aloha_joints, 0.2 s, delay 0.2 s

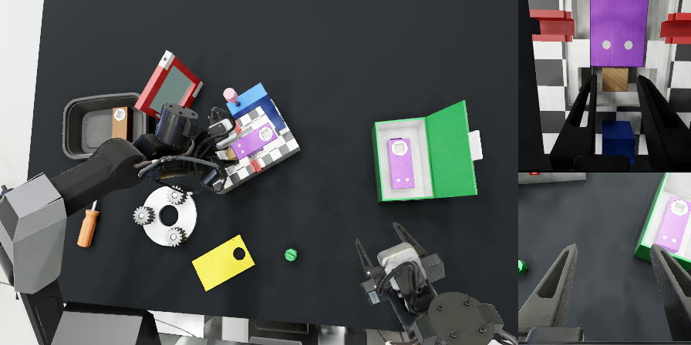R joints 15 46 -21 -14 6 -12, 261 -258 176, 74 35 -58, 43 -90 0, 55. L joints -38 119 -104 31 3 29, 414 32 46, 21 -36 -91, -87 -49 0, 29. Camera 299 -196 730, 11 22 -97, 2 -97 -22
[-0.663, 2.073, -1.821, 0.540, 0.061, 0.513, 0.31, 0.258, 0.797, -0.369, -0.239, 0.096, -0.213, 0.59]

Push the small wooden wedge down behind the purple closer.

[-0.670, 2.062, -1.858, 0.582, 0.066, 0.508, 0.31, 0.258, 0.797, -0.369, -0.239, 0.096, -0.213, 0.60]
